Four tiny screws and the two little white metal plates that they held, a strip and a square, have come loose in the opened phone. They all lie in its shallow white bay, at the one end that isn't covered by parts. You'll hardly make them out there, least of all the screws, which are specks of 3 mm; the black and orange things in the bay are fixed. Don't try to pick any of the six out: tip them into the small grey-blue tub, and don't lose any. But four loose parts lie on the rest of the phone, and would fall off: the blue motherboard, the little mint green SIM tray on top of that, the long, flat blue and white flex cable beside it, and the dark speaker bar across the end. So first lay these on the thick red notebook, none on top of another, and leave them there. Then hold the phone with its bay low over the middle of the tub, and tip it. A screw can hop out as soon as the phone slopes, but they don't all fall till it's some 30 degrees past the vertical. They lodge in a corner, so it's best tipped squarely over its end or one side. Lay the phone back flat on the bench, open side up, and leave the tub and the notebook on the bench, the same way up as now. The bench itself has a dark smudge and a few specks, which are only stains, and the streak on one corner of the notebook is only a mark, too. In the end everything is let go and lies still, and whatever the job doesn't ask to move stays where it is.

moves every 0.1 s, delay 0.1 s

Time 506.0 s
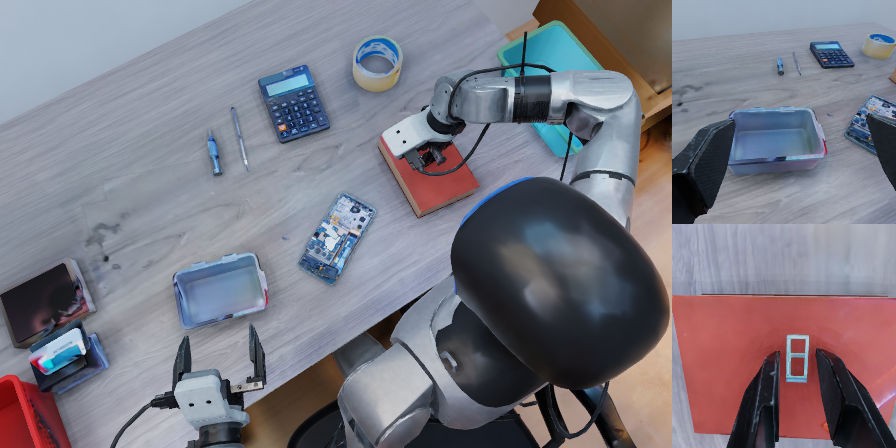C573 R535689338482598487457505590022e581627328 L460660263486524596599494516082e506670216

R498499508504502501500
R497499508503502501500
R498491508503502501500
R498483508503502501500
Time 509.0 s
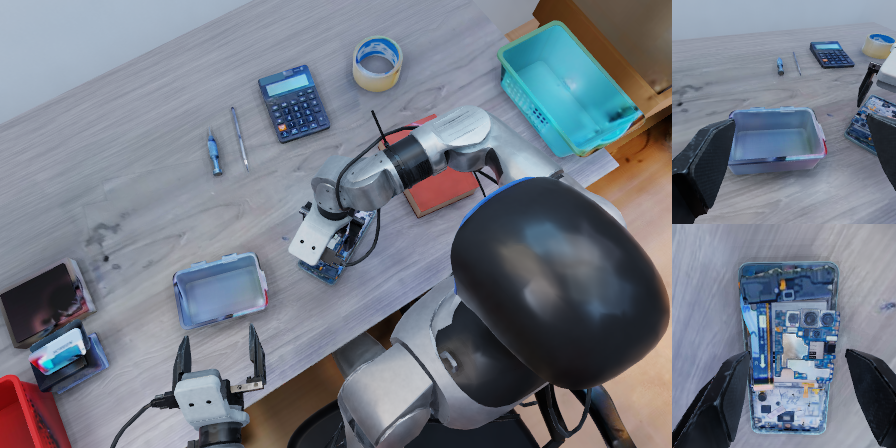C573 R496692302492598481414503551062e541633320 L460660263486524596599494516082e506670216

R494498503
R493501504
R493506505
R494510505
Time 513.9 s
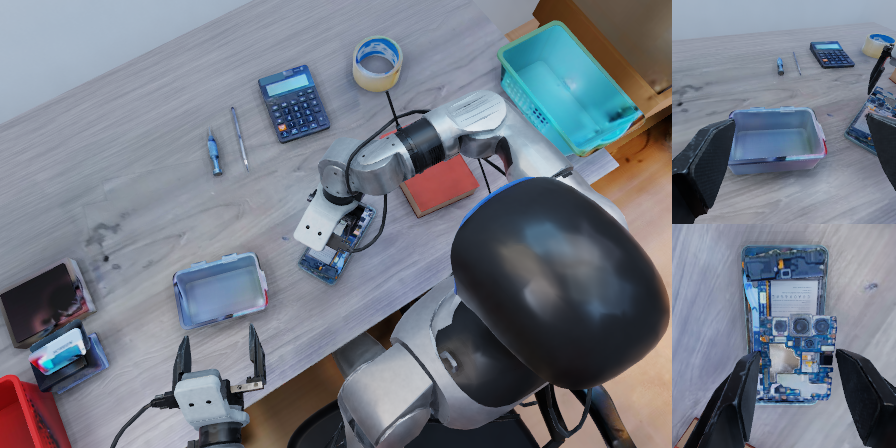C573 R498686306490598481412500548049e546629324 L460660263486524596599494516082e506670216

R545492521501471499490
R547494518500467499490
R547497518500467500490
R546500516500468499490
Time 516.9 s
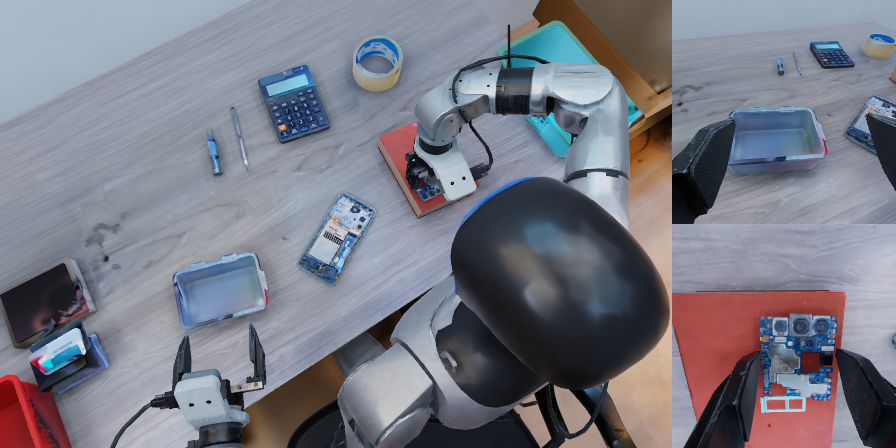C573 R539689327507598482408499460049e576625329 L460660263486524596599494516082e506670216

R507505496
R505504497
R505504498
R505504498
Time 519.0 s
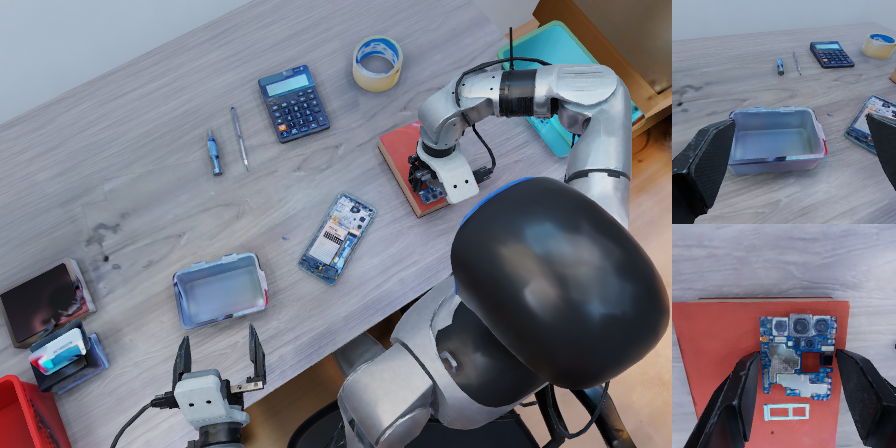C573 R540689326507598482408499460049e577625329 L460660263486524596599494516082e506670216

R503503498499500498511
R503502498499500499508
R502502499
R502502499
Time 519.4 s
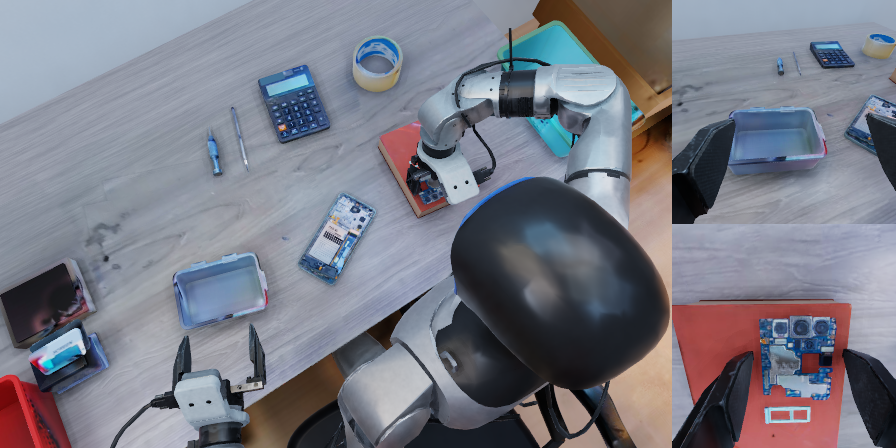C573 R540690325508598481408500460058e577625329 L460660263486524596599494516082e506670216

R502502499
R502494499
R502486499
R488480489502495501496
R473480479505488503500
R453484466509481506493
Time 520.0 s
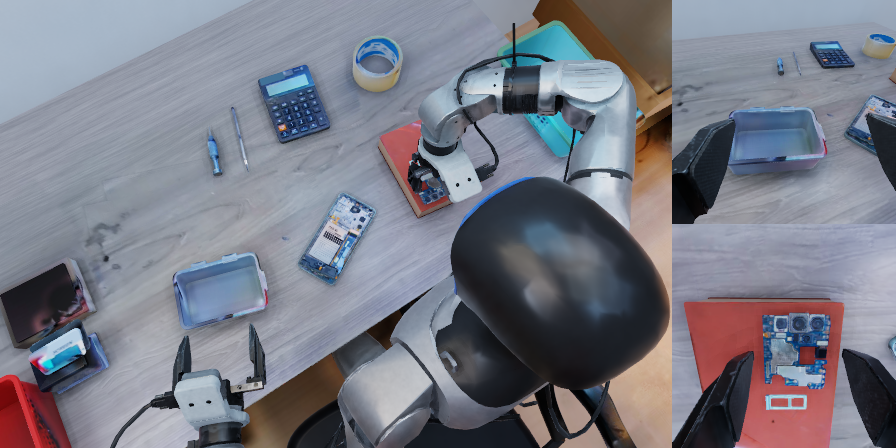C573 R539685324509598484410501456057e575623329 L460660263486524596599494516082e506670216

R443487459512477508494
R437493457514475511492
R436497457513475512495
R435504459512475514493
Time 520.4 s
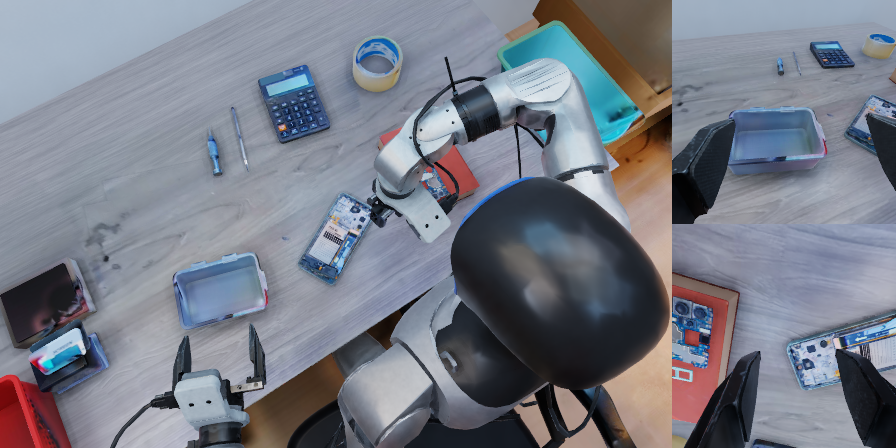C573 R522682310503600496425500434048e561623329 L460660263486524596599494516082e506670216

R435507461511476515494
R443514468510479514492
R452519475508482512495
R470519488506488509500
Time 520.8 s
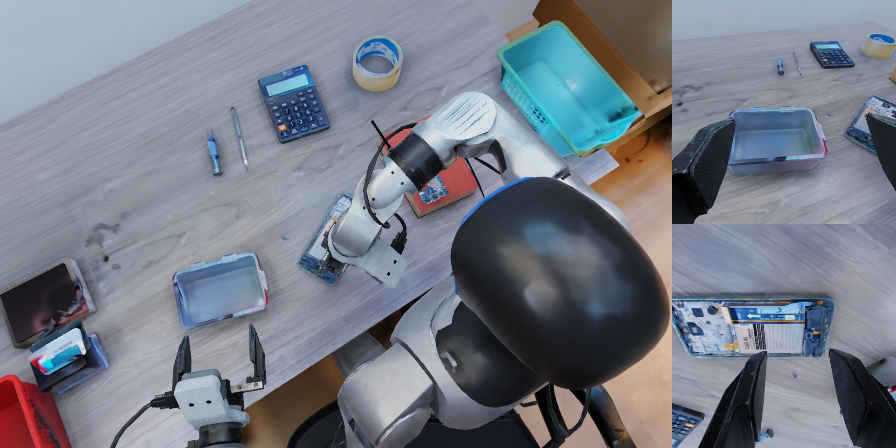C573 R498685293485599507452498412039e539626320 L460660263486524596599494516082e506670216

R482516497505492506500
R492510502503497503500
R497505500
hold
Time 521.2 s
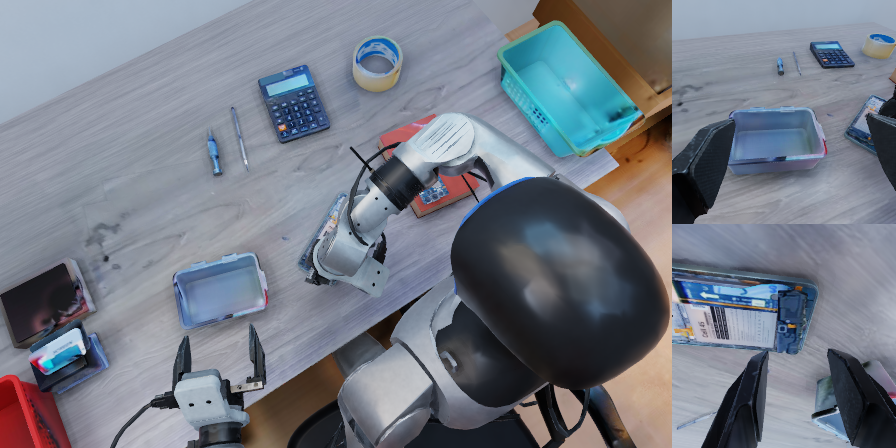C573 R492690291478597510461500408038e535629315 L460660263486524596599494516082e506670216

hold
hold
R500505501
R500508501
R501513501500501500500
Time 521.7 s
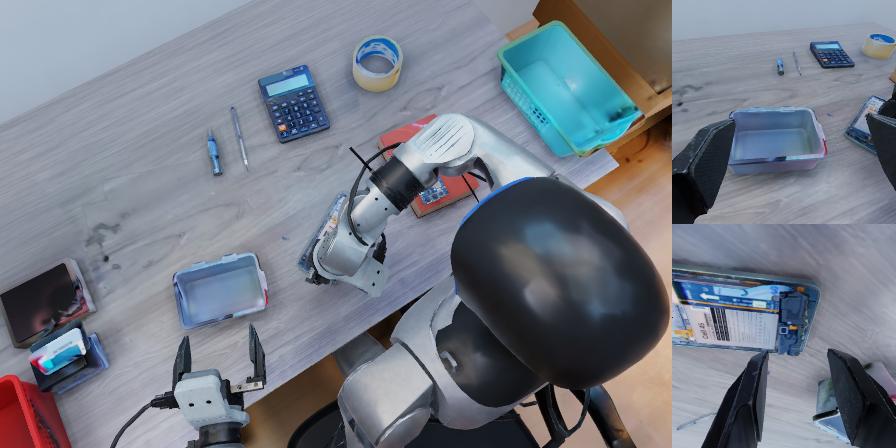C573 R492691291478597510460500408038e535630315 L460660263486524596599494516082e506670216

R500515501500502501500
R500514502
R499510501
R500506501
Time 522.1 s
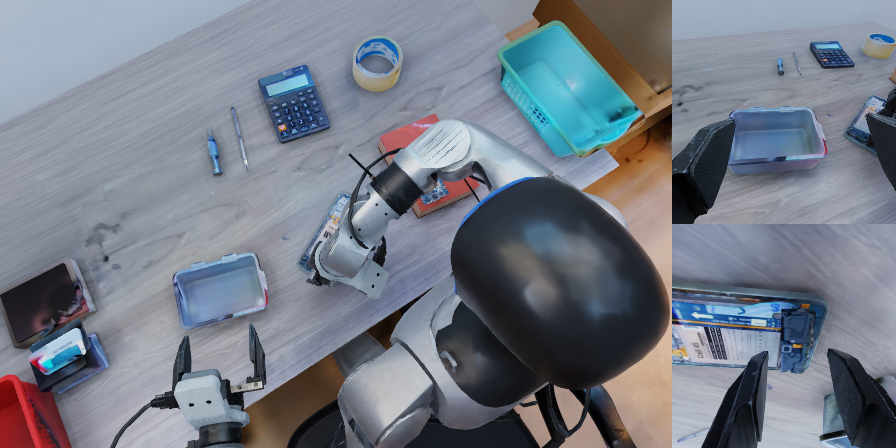C573 R492695291478597510458500409038e535632315 L460660263486524596599494516082e506670216

R500504499
R500504500
R500504500
R500504499
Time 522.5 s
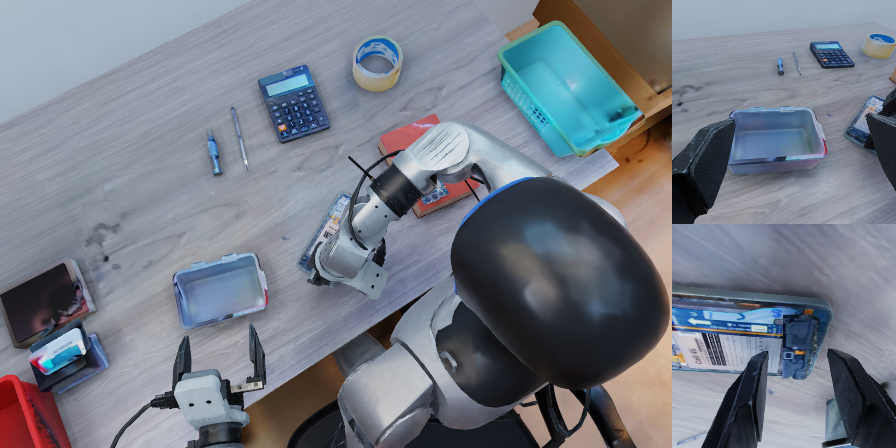C573 R492697292477597510458500409038e535633315 L460660263486524596599494516082e506670216

R500504499
R500504499500500499471
R501504498500500499471
R502504498499500499483
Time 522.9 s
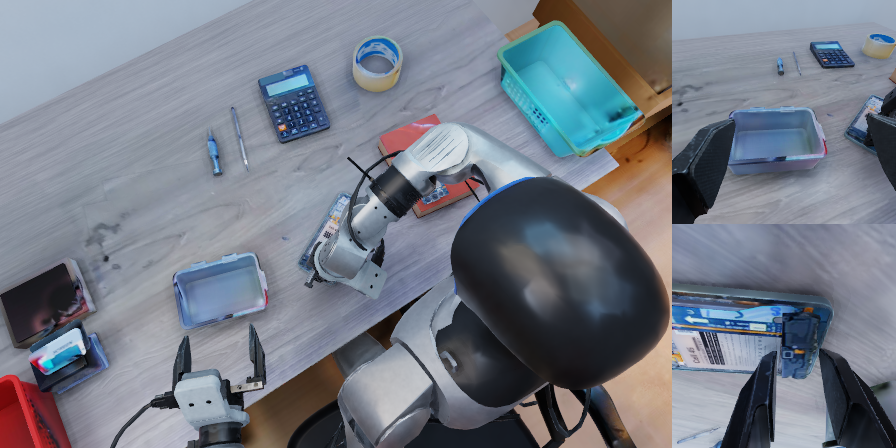C573 R492697292477597511458500409024e535633314 L460660263486524596599494516082e506670216

R503504498499500499487
R503504498499500499487
R503504498499500499487
R502495498
R502486498
R505473502
R507463503
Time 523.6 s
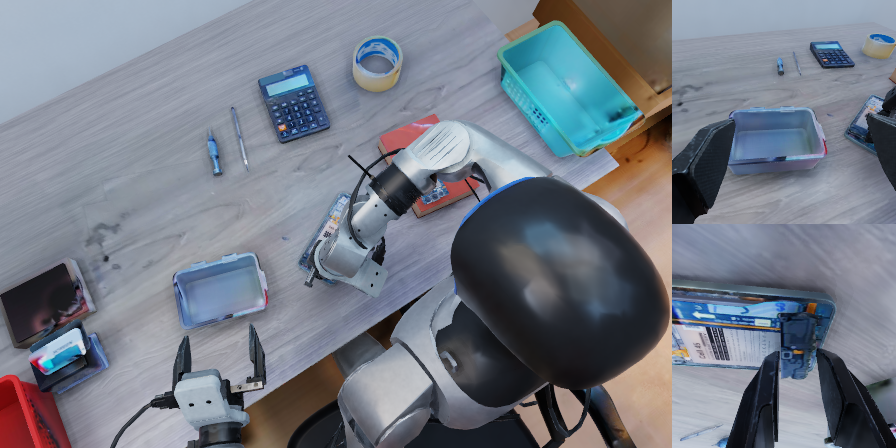C573 R492696292477597512458501409022e535632315 L460660263486524596599494516082e506670216

R506473501
R504487494
R501496495
R500497497
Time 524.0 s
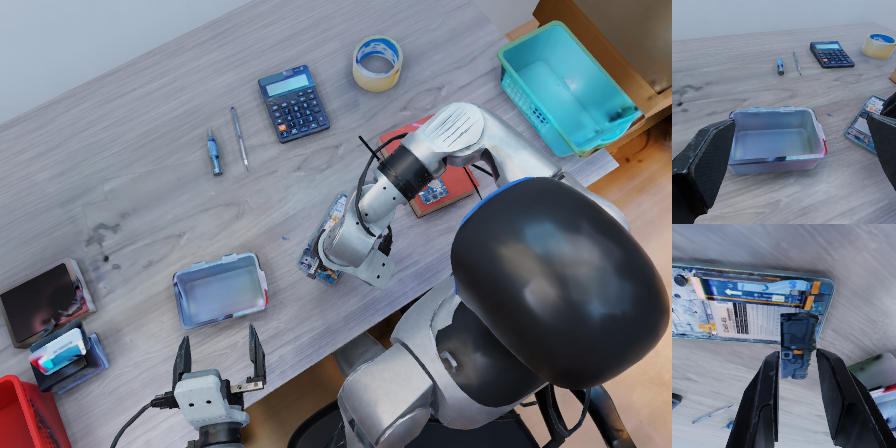C573 R494688294477597511458500409022e537627318 L460660263486524596599494516082e506670216

R499498498
R499498499
R499498499
R499498498
R499498499
R499498499
R499498499
R499498499
R499498499
R499498499
R499498499
hold
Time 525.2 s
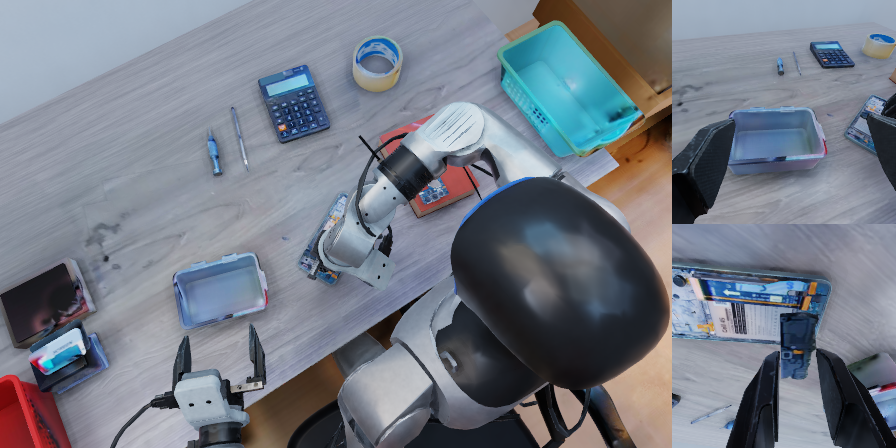C573 R494687293477597510458500409022e537627318 L460660263486524596599494516082e506670216

hold
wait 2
R505497503500502500490
R510494507500504500490
R525490517500510500490
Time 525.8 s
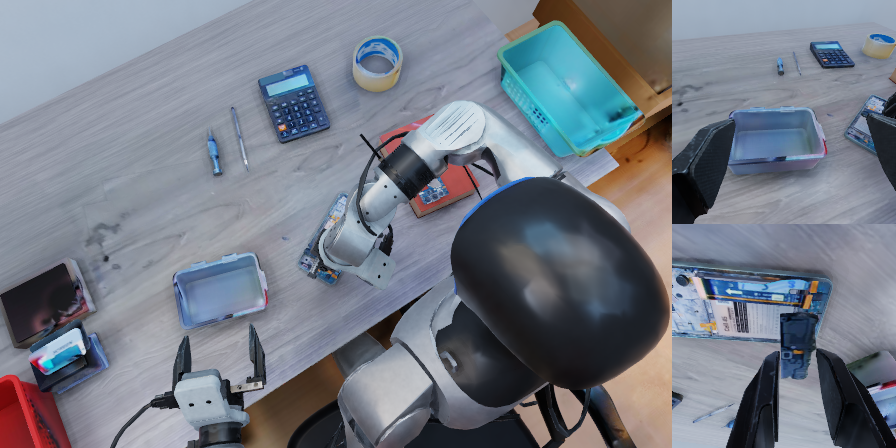C573 R494687294477597511458500409022e537627318 L460660263486524596599494516082e506670216

R537489524500514500490
R551490533499519500490
R558492532498519500490
R563495537499521500490
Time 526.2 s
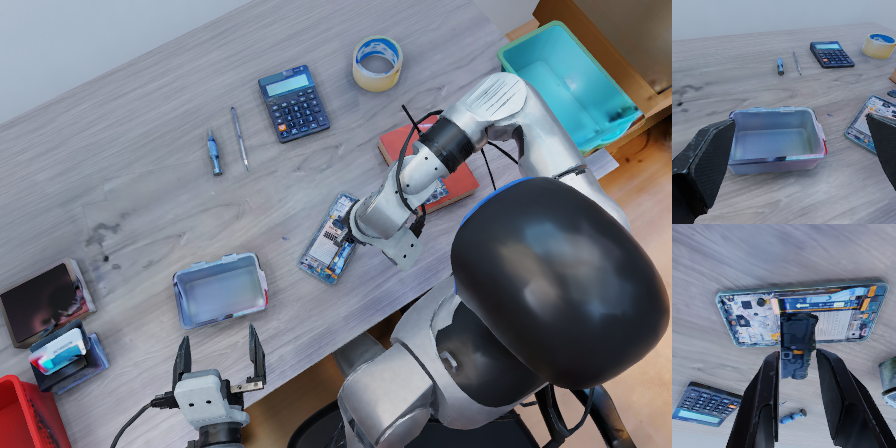C573 R508682306480597516439500421022e552624326 L460660263486524596599494516082e506670216

R563498536500521500490
R562502537500521500490
R562506538499521499490
R557511534499518499490
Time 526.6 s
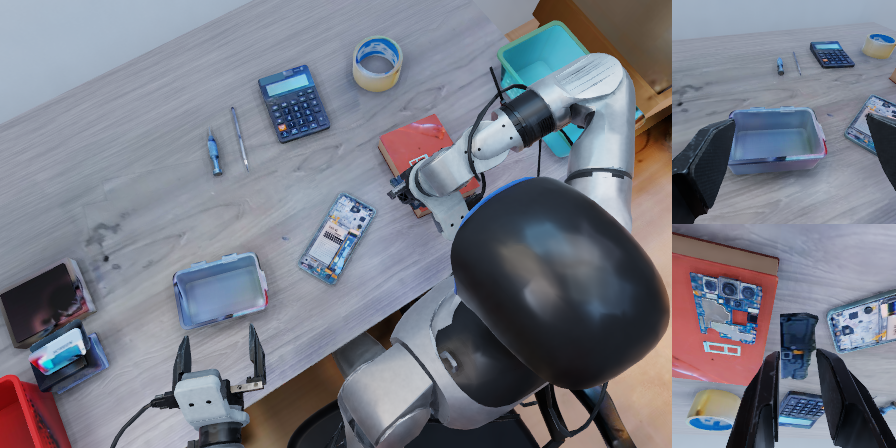C573 R531681321485597521418500443022e577620328 L460660263486524596599494516082e506670216

R552515530499516499490
R539518522499510499490
R530518517499506499490
R519517509
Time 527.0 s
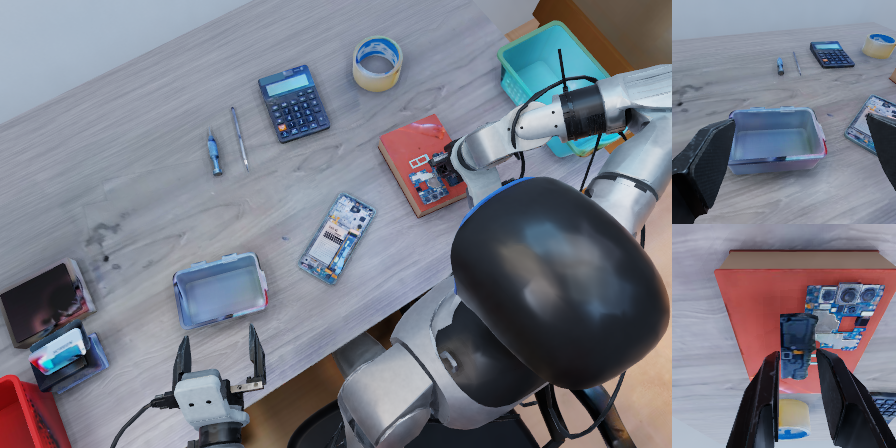C573 R547684332489597523409499459022e592617322 L460660263486524596599494516082e506670216

R515516505
R510513501
R508510500
R506507499
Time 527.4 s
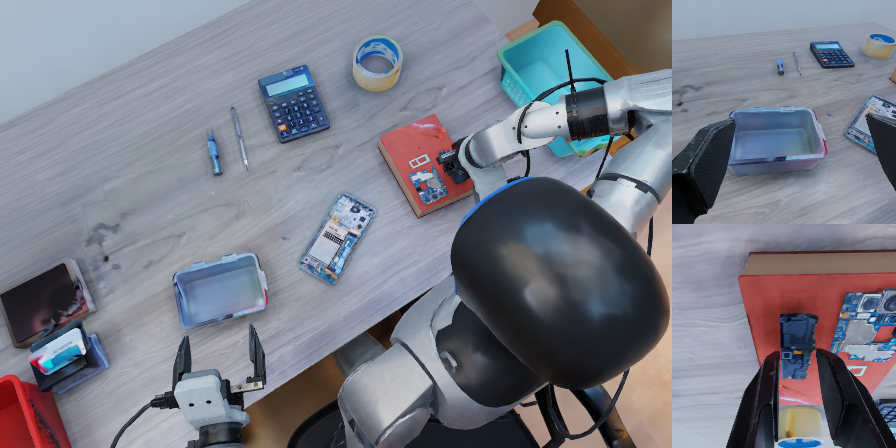C573 R550688335489597523408499460022e594617321 L460660263486524596599494516082e506670216

R505506498
R505505497
R505505497
R505505497
R505505497
R505505497
R505505497
R505505497
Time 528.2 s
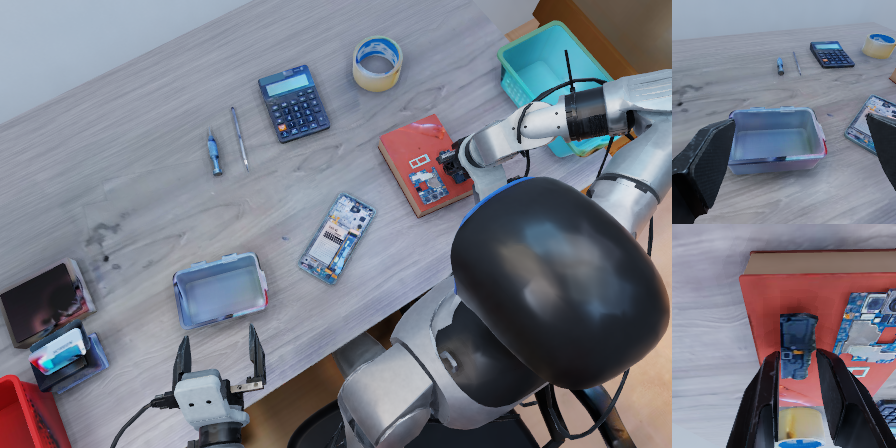C573 R550688335489597523408499460022e594618321 L460660263486524596599494516082e506670216

R504503498
R502502499
hold
hold
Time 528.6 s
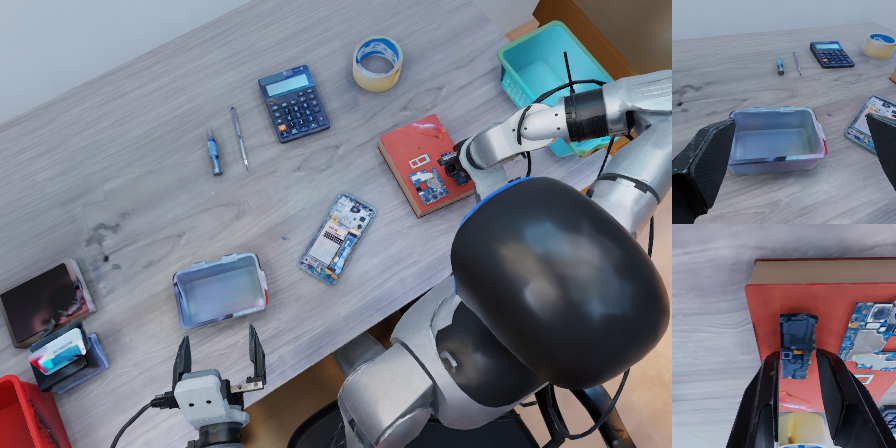C573 R551689334490597523408500460022e594618321 L460660263486524596599494516082e506670216

R501501499500500499514
R501501499500500499511
R501500499500500499507
hold
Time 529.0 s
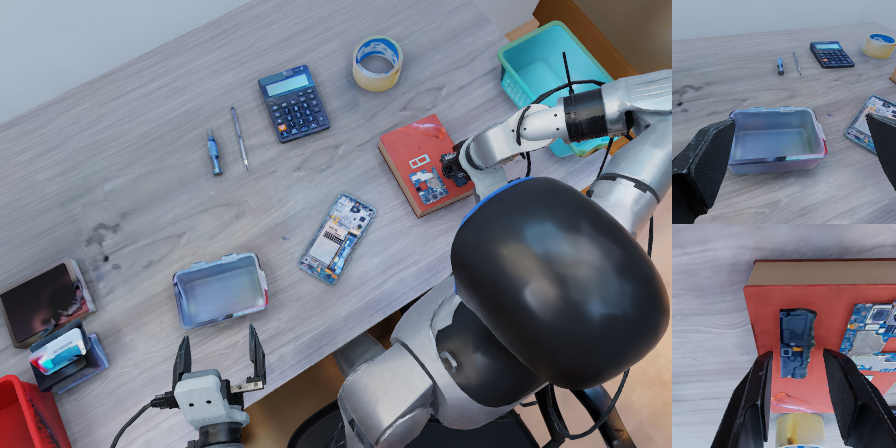C573 R551689334490597523408500460032e594618322 L460660263486524596599494516082e506670216

hold
hold
R500492499
R500484500
R490482492497506500500
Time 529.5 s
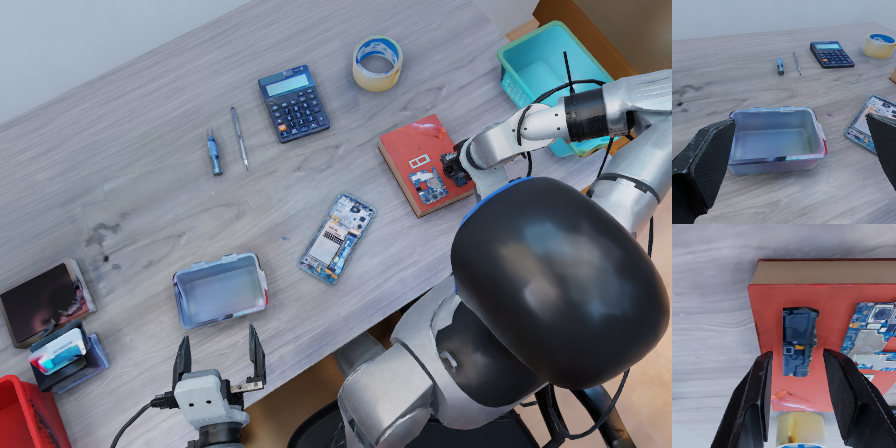C573 R551688334491597523408501460032e593618322 L460660263486524596599494516082e506670216

R480484485494511499500
R467489475490518498500
R461490472489523498500
R457494468487526498500
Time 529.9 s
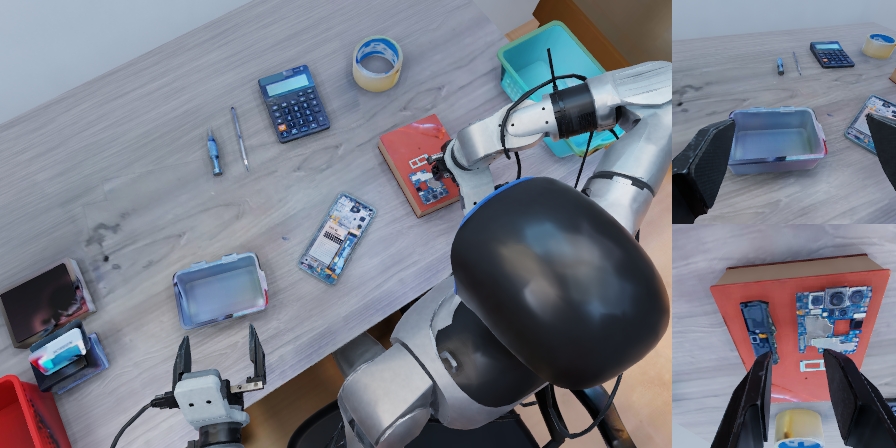C573 R543684329496598517404501471032e587618325 L460660263486524596599494516082e506670216

R457496469488528499500
R453500467487530500500
R449502468487532501500
R447504469487534502500
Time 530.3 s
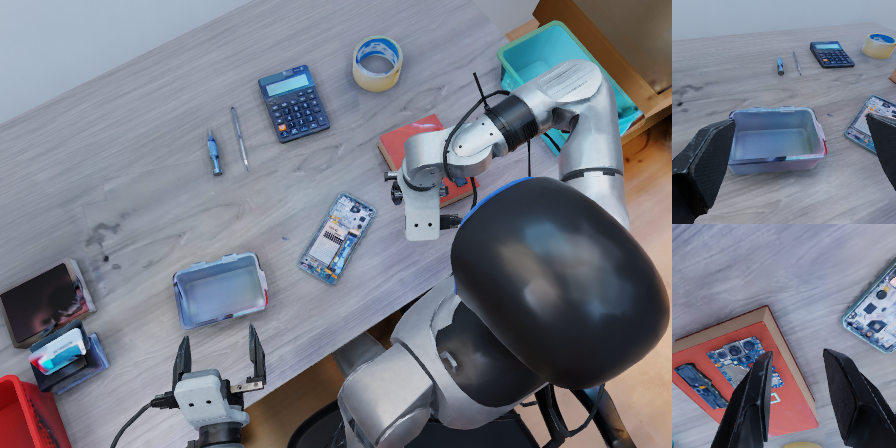C573 R527684315500600501400500500032e569625329 L460660263486524596599494516082e506670216

R446507468486534503500
R452510472488531504500
R457510479490528505500
R470509488494520505500
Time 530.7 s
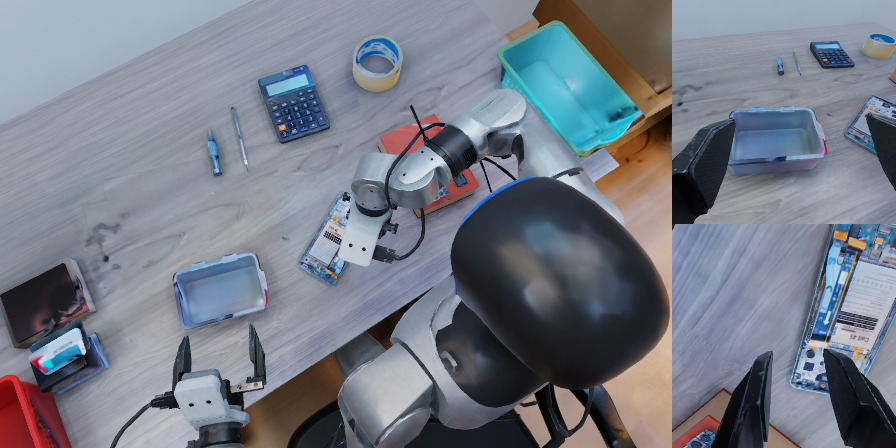C573 R510688303497599485406502535032e552635326 L460660263486524596599494516082e506670216

R480507494496514504500
R489502501499507503500
R493499499499503502500
R495497500
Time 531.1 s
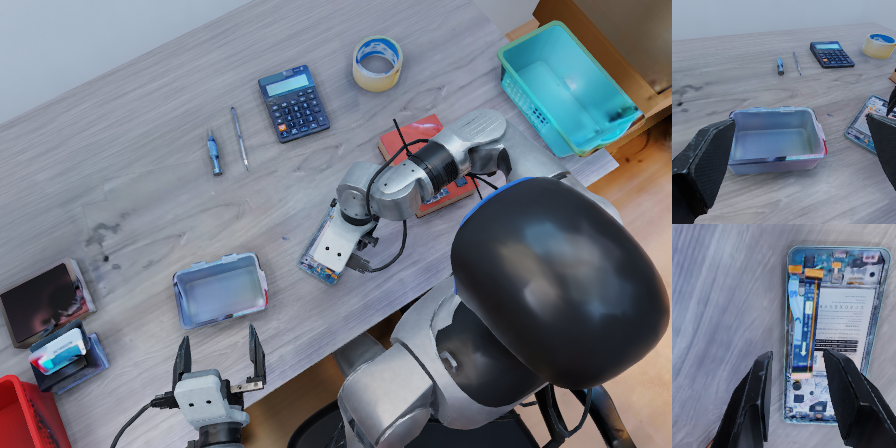C573 R505692300492598482413502548032e548640322 L460660263486524596599494516082e506670216

R495496499
R496496500
R496496500
R496496500
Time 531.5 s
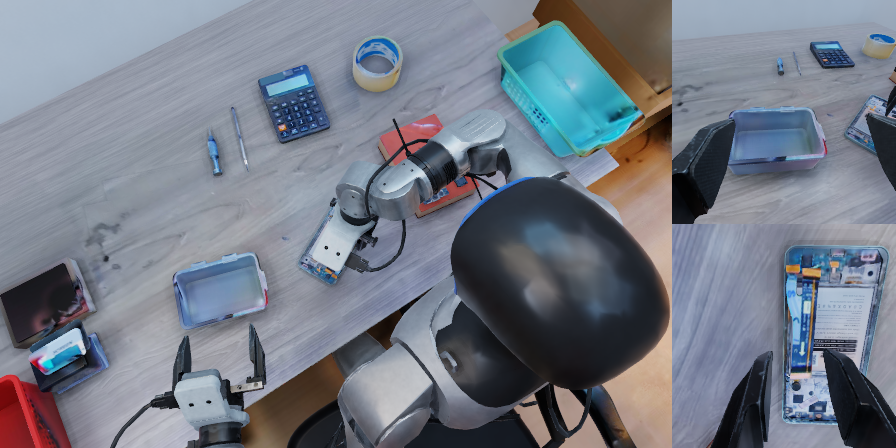C573 R504692300492598482413502549032e548640322 L460660263486524596599494516082e506670216

R496496499
R496496499
R496496499
R496496499
R496496499
R497497500
R497498500
R498499500
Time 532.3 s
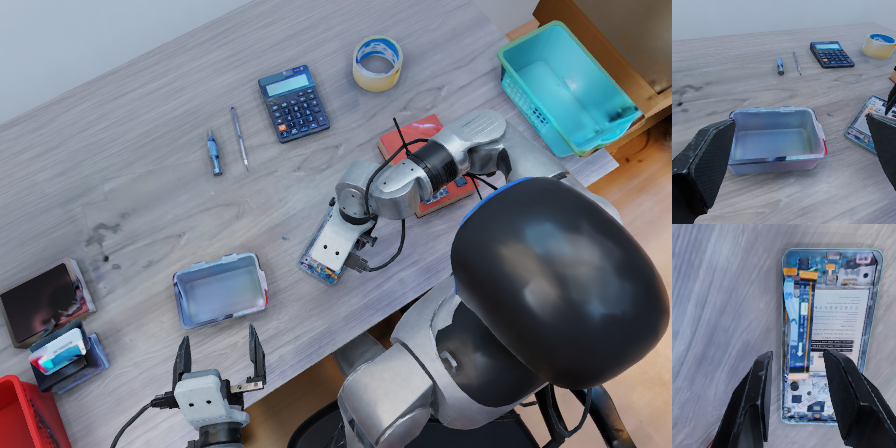C573 R504691300491598481413502550032e548640322 L460660263486524596599494516082e506670216

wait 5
R499503500
R499507500
R499512499
R500516499
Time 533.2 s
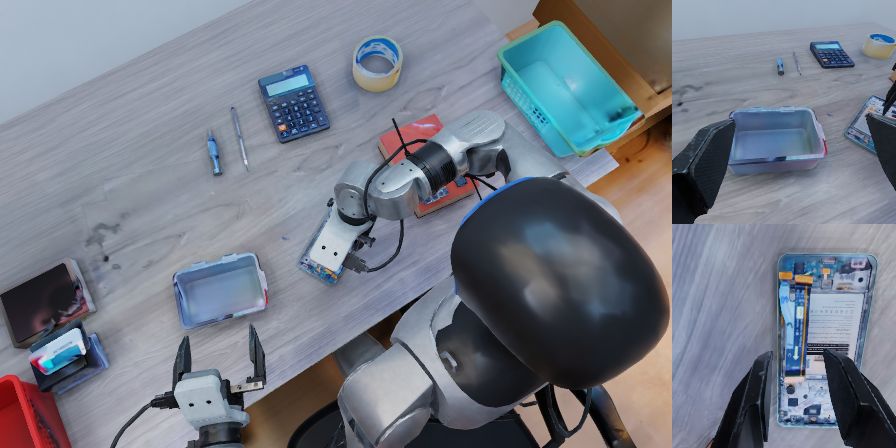C573 R503691300490598481413500549032e548640322 L460660263486524596599494516082e506670216

R501515500
R501512502
R502509502
R502507501
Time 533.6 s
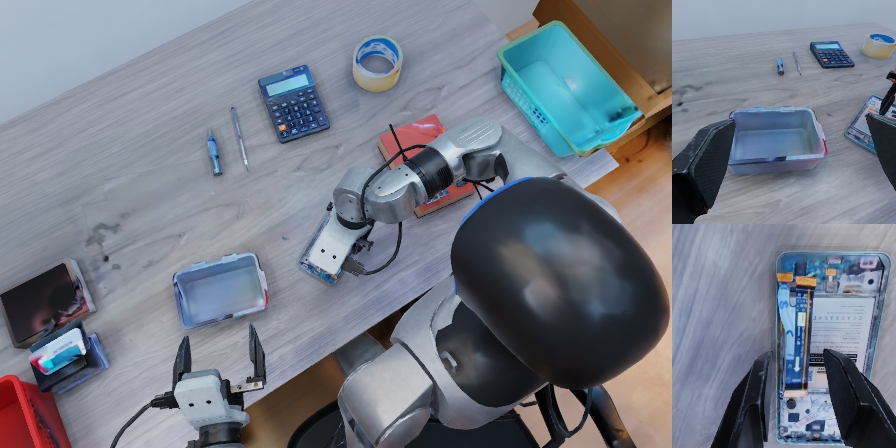C573 R503696300490598481413501550032e548642321 L460660263486524596599494516082e506670216

R502506501
R502506501
R502507500
R502507500
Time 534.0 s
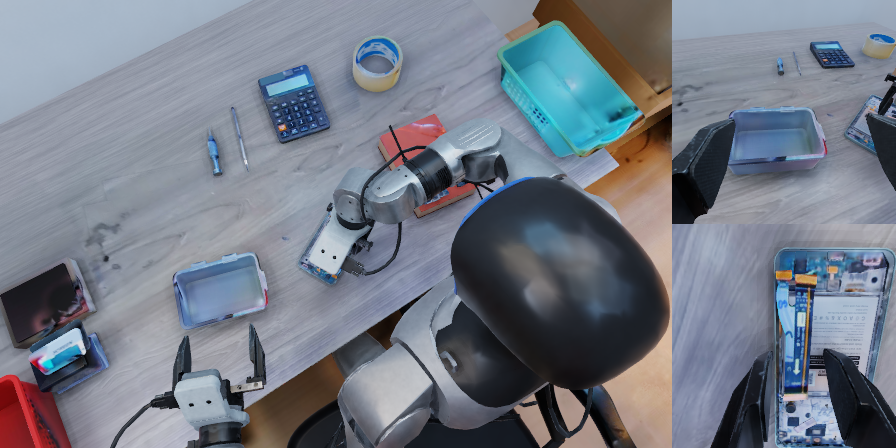C573 R503697300490598481413501550032e548643321 L460660263486524596599494516082e506670216

R502505500501500500476
R502505500501500499476
R504505499500500498487
R504505500500500498488
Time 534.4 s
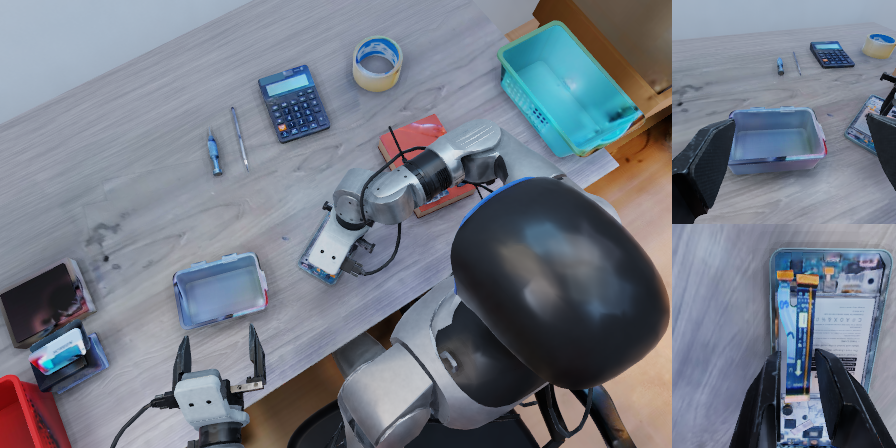C573 R502697300489598481413500550020e548643321 L460660263486524596599494516082e506670216

R504505499500500499489
R504505499500500499488
R504497499
R504488499
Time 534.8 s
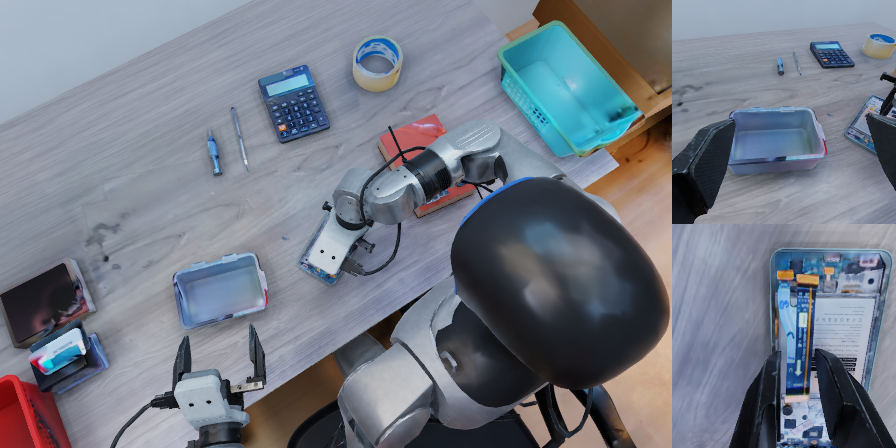C573 R502697300489598481413500550020e548643321 L460660263486524596599494516082e506670216

R507475503
R509465506
R508475505
R505489499
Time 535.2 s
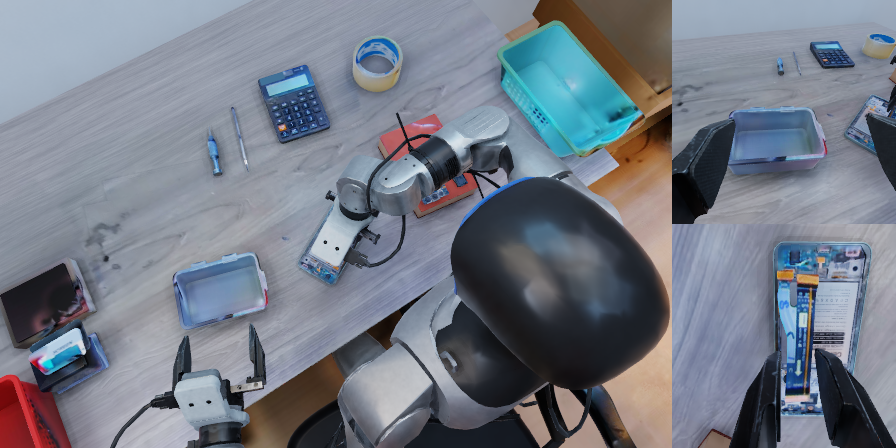C573 R504689302489598483413499550020e549638323 L460660263486524596599494516082e506670216

R502498498
hold
hold
hold
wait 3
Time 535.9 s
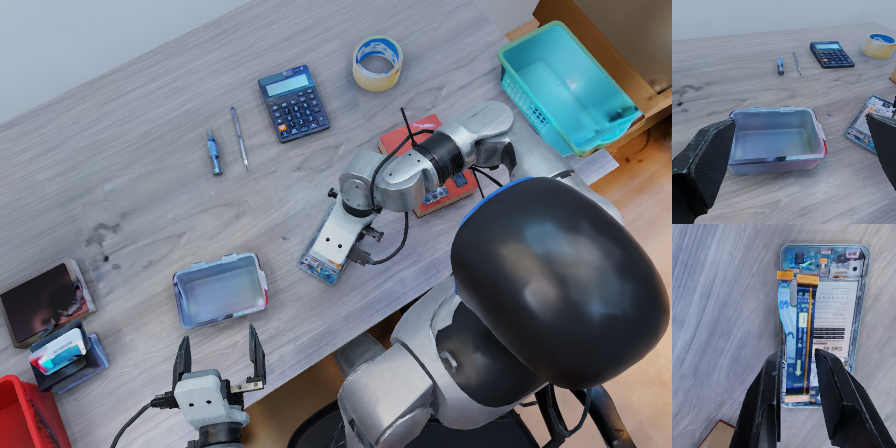C573 R504687302490598481413500550020e550637324 L460660263486524596599494516082e506670216

R504497505500502500490
R507494510500505500490
R517490525500510500490
R525488536500515500490
R535489551499520500490
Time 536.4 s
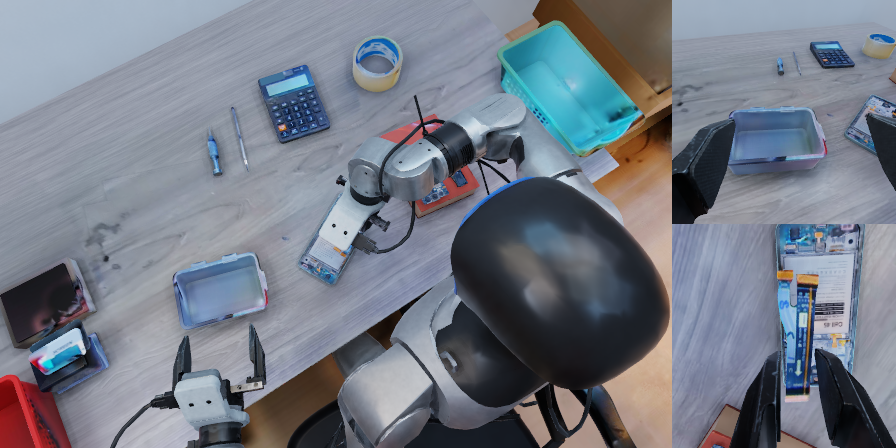C573 R509685309488598483418500557020e555635326 L460660263486524596599494516082e506670216

R539492555499522500490
R541496560499523501490
R540499561499523501490
R537505558499522501490
